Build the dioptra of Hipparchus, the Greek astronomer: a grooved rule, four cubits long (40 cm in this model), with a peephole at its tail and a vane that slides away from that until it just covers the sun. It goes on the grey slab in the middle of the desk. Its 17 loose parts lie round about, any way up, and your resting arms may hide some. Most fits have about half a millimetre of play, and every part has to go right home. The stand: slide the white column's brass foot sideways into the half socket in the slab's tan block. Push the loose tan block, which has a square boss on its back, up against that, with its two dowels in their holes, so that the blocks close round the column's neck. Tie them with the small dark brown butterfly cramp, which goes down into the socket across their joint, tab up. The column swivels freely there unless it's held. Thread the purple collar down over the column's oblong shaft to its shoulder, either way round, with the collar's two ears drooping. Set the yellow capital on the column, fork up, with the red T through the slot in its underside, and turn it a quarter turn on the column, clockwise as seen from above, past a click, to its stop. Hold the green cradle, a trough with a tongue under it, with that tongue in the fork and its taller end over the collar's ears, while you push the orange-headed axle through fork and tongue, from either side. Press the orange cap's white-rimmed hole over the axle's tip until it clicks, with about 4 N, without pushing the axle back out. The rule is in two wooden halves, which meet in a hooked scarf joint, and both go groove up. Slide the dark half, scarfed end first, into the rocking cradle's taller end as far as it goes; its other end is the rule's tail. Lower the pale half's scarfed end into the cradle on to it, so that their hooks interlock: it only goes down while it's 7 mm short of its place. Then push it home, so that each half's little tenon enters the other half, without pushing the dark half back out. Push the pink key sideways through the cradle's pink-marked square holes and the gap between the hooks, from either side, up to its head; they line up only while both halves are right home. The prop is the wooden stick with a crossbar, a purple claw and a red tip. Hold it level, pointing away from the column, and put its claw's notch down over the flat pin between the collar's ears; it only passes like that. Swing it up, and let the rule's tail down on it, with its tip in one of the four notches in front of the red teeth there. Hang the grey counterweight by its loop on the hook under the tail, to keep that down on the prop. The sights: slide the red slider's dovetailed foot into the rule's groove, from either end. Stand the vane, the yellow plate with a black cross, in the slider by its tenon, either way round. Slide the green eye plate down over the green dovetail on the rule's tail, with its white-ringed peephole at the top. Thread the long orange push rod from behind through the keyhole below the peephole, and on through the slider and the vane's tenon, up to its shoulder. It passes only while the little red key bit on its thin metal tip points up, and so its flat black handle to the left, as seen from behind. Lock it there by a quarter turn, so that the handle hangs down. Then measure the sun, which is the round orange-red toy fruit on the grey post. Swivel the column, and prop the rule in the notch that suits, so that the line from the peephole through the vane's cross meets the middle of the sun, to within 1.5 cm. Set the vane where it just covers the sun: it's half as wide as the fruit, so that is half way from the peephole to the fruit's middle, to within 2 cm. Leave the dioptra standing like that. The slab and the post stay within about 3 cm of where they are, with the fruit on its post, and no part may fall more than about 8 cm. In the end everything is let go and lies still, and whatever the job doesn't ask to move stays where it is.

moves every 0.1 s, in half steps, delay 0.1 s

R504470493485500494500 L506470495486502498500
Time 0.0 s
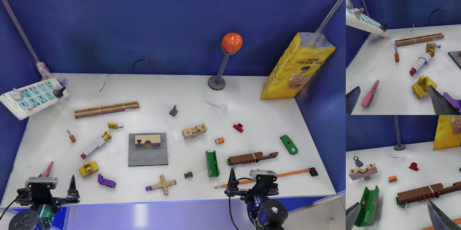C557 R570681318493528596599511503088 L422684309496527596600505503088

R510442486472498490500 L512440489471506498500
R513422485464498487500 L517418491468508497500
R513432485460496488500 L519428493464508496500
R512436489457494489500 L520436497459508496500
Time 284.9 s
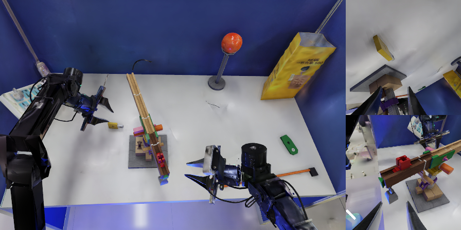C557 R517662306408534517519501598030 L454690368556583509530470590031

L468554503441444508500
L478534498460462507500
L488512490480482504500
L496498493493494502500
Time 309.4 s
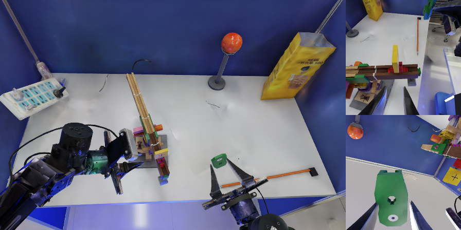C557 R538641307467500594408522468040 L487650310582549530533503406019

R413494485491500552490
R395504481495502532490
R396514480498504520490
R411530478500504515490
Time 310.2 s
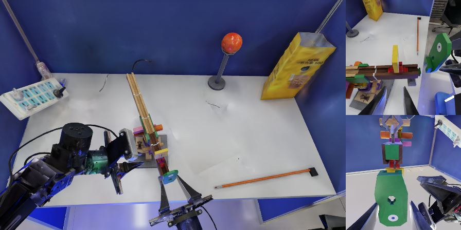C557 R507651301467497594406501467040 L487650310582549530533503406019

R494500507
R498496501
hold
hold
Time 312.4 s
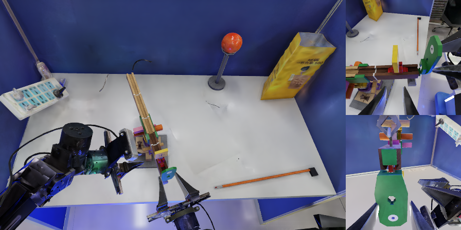C557 R507652302467498594406500467040 L487650310582549530533503406019

R499506504
R498508508
R498514506
R501520502501500502490
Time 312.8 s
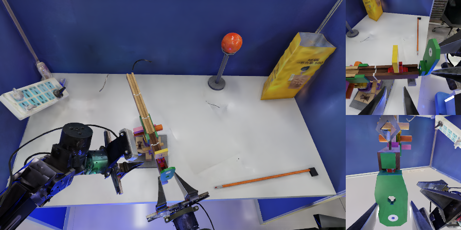C557 R506653303467498594406501467040 L487650310582549530533503406019

R501514502
R501514502
R502520501
R504524501502500494490
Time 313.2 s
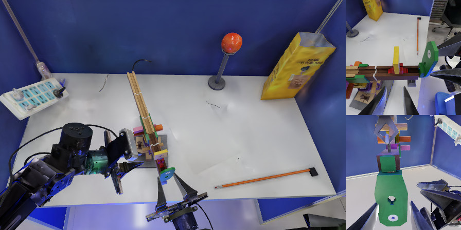C557 R506654303466496594406496466040 L487650310582549530533503406019

R504530501501500490490
R505536504502502486490
R505540504501502484490
R505538504499504483490
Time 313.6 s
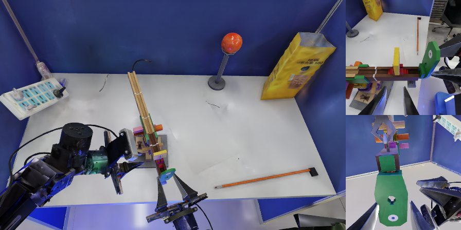C557 R505654302465492593407492465040 L487650310582549530533503406019

R507538506498504479490
R507536506498504479490
R507536506498504479490
R507538506498506479490
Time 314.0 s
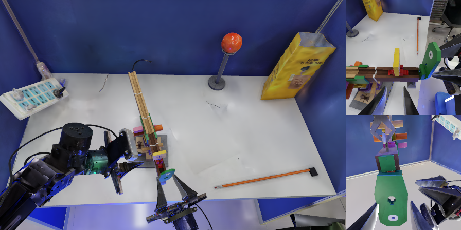C557 R505654302465492593407492464040 L487650310582549530533503406019

R507538506498506479490
R509536505498506479490
R509536505498506479490
R509536505498506479490
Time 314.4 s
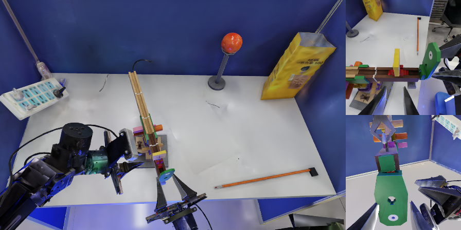C557 R505655302465492593407492464040 L487650310582549530533503406019

R508536507498506479490
R509536505498506479490
R509536505498506479490
R509536505498506479490
R509536505498506479490
R507528504497506480490
R505518504497508480490
R501512502497510480490
R501504502498510485490
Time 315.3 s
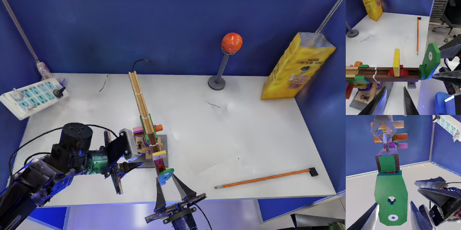C557 R505654302466494594406495466040 L487650310582549530533503406019

R502496501500510487490
R500488500500510492490
R500492500499506496490
hold
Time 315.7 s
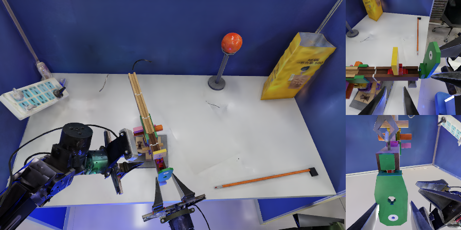C557 R504653302471495595404499471040 L487650310582549530533503406019

R504504501
R504502501
R504500501
hold
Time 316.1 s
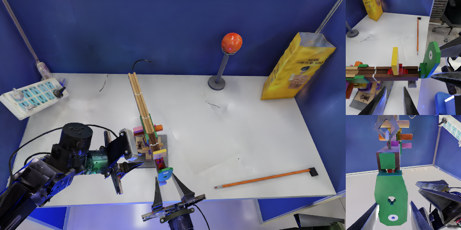C557 R505653302471496596404500471040 L487650310582549530533503406019

hold
hold
hold
R501500502
R501502504500496500490
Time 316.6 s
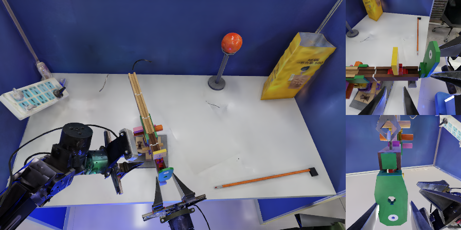C557 R505653302471496596404500471040 L487650310582549530533503406019

R501502504
R498502501
hold
hold
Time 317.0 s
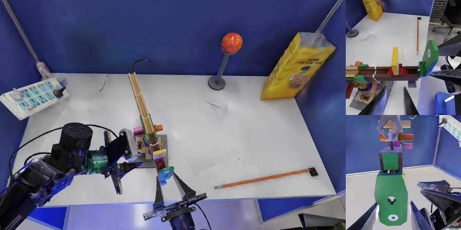C557 R505653303470496595404500470040 L487650310582549530533503406019

hold
hold
hold
hold
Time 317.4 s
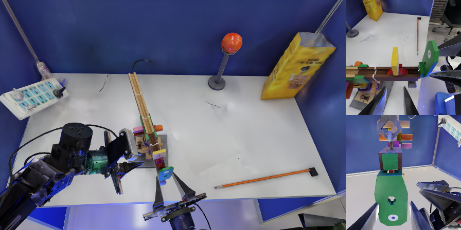C557 R505653303470496595405500470040 L487650310582549530533503406019

R498502499
R498504501
R498506501
R500508500
R500508500
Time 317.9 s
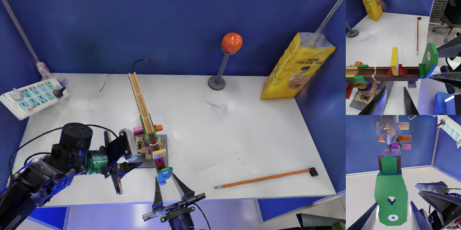C557 R504654303469496595405500469040 L487650310582549530533503406019

R500510500
R500508500
R500508500
R500508500
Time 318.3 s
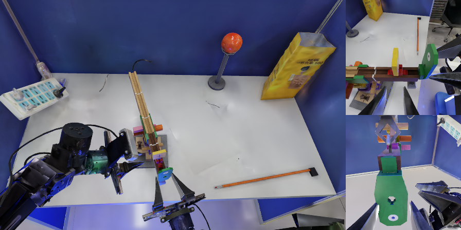C557 R504654303469495595405498469040 L487650310582549530533503406019

R500506500
R500508500
R500508500
R499506502
R501506502
R501506502
R501506502
R501504502
R501504502
R501504502
R496498499503504490490
R492490498505506485490
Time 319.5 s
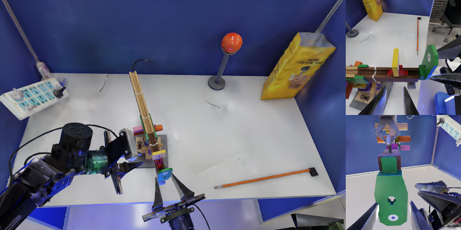C557 R504654302469495595405500469040 L487650310582549530533503406019

R488490497507506475490
R488492497511504470490
R489490495510502474490
R494492498506500487490
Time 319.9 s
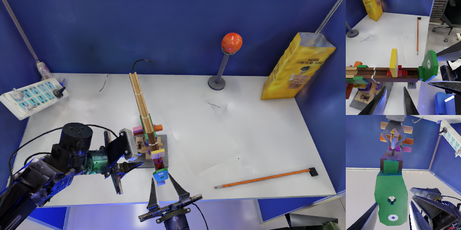C557 R502654302471496595406519472040 L487650310582549530533503406019

R498494501
R498494499
R496494499
R496492499
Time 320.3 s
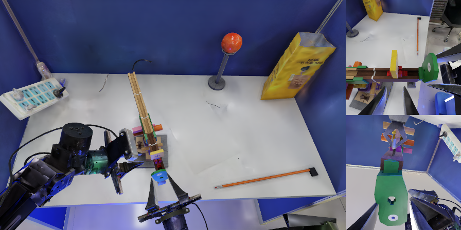C557 R502655302471496596406521472040 L487650310582549530533503406019

R498492499
R498492499
R498492499
R498492499
R498492499
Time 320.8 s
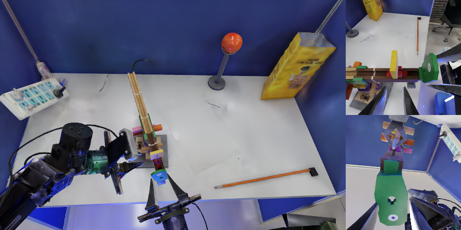C557 R501655302470496595406522472040 L487650310582549530533503406019

R498494499
R499496498
R501496498
hold
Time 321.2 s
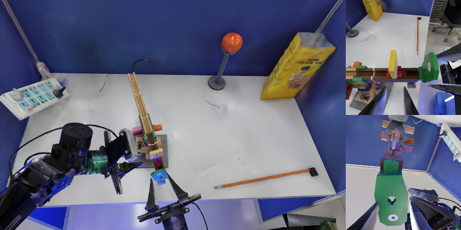C557 R501654302470495595406521472040 L487650310582549530533503406019

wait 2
R504502501497500512490
R508508502491500522490
R512512501491500531490
R512516501491500531490
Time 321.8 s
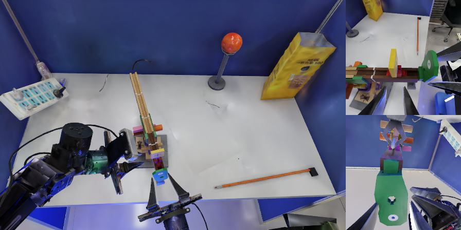C557 R502654302471495596405510471040 L487650310582549530533503406019

R510520503494500521490
R506520502497500512490
R502516501
R502516501
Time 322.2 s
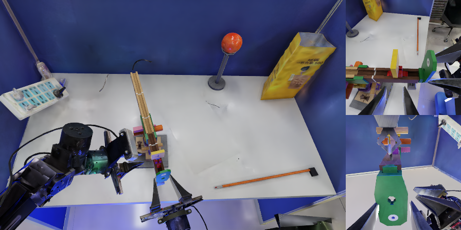C557 R503657302471494596404499471040 L487650310582549530533503406019

R504522501499500496490
R504520501
R499518502500500494490
R499518502500502492490
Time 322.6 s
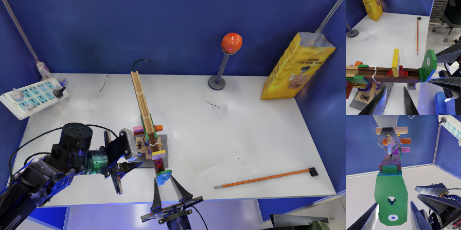C557 R504657302471493595404497471040 L487650310582549530533503406019

R499518502498502491490
R499518502498500491490
R501518502498500491490
R501518502498500493490
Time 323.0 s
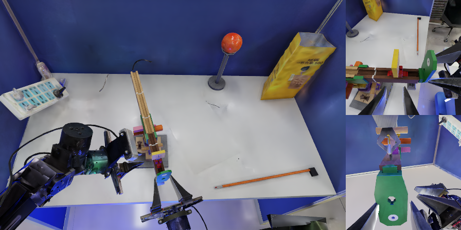C557 R504657302471493595404497471040 L487650310582549530533503406019

R499518502498500493490
R499518502498500493490
R499518502498500493490
R499518502498500491490
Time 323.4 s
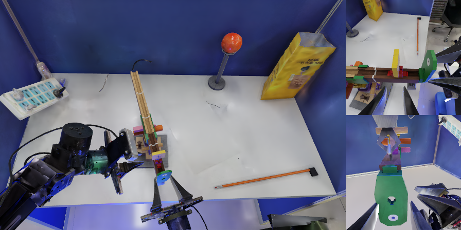C557 R504657302471493595404497471040 L487650310582549530533503406019

R499518502498500491490
R499518502498502491490
R499518502498500491490
R499516502498500491490
R499518502498500491490
R499518502498500493490
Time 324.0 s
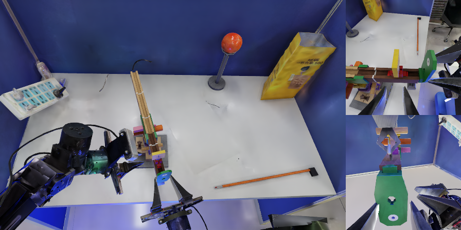C557 R504657302471493596404497471040 L487650310582549530533503406019

R499516502500500494490
R498510499501504490490
R497502497501508488490
R498508499500506485490
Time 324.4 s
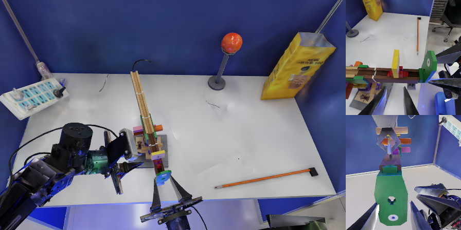C557 R503657302472493596404499472040 L487650310582549530533503406019

R504516501499506489490
R504514501500504494490
R508508502499502502490
R510506503498500508490
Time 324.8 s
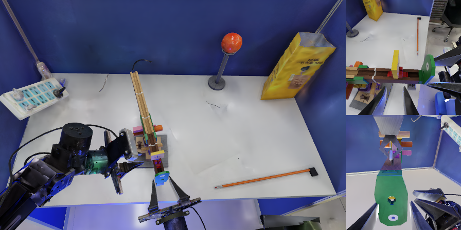C557 R503659302473494596404503473040 L487650310582549530533503406019

R506506502497500503490
R504504501499502498490
R502506501
R502506501
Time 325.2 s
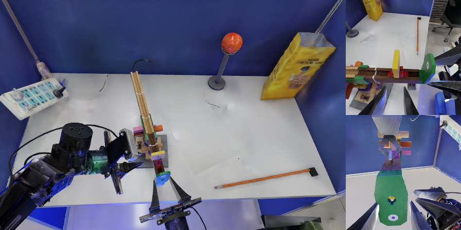C557 R503659302472494596404500472040 L487650310582549530533503406019

R504504501
R504504501
R504504501
R502504501
